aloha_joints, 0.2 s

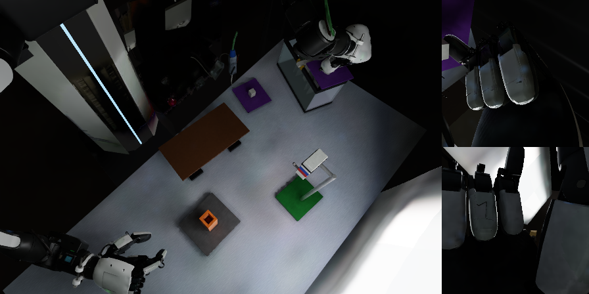R joints -76 -62 71 15 75 -12, 410 -165 87, -8 99 -12, -98 -10 -18, 44, tips 39 102 69, 40 34 75, 23 74 8, 39 72 -5, 53 72 -17. L joints 18 -40 69 55 76 -15, 364 527 179, 17 -6 -98, 33 94 0, 16, tips 31 -94 70, 31 -51 72, 19 -74 9, 32 -73 -5, 47 -73 -20. Camera 541 -50 857, -27 23 -93, 65 76 0
[0.306, -0.694, 1.210, 0.960, 1.327, -0.267, 0.17, 0.031, -0.094, 0.070, 0.031, -0.051, 0.072, 0.019, -0.074, 0.009, 0.032, -0.073, -0.005, 0.047, -0.073, -0.020, -1.327, -1.088, 1.248, 0.266, 1.317, -0.206, 0.47, 0.039, 0.102, 0.069, 0.040, 0.034, 0.075, 0.023, 0.074, 0.008, 0.039, 0.072, -0.005, 0.053, 0.072, -0.017]

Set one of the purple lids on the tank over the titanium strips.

[0.372, -0.703, 1.208, 0.948, 1.302, -0.312, 0.00, 0.031, -0.094, 0.070, 0.031, -0.051, 0.072, 0.019, -0.074, 0.009, 0.032, -0.073, -0.005, 0.047, -0.073, -0.020, -1.327, -1.088, 1.248, 0.266, 1.317, -0.206, 0.53, 0.039, 0.102, 0.069, 0.040, 0.034, 0.075, 0.023, 0.074, 0.008, 0.039, 0.072, -0.005, 0.053, 0.072, -0.017]
